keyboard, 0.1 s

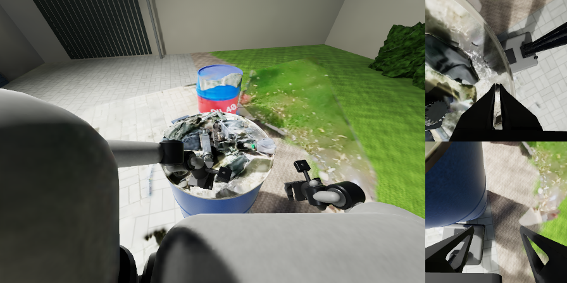R 355 573 283, 8 85 52, 99 -15 9, 89. L -13 516 259, 33 94 -12, -33 0 -94, 8. Base. Camera 556, 0 72 70, 100 0 0

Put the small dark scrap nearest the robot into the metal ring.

L> a13 w9 q1 x5
